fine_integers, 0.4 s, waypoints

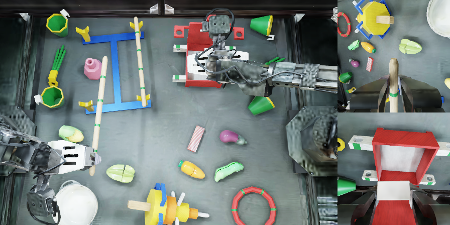R 211 -145 115, 52 -3 -86, -3 100 -5, 38. L -76 147 206, -3 -48 -88, 5 88 -48, 9. Camera -151 -21 908, 26 0 -97, 0 -100 0
21135,-14546,11472,-520,25967,-509,3795,-7619,14676,20574,-823,-30290,7691,905

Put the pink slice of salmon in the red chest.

22367,-13698,10246,27,25401,-290,0,-7618,14673,20580,-804,-30278,7718,0
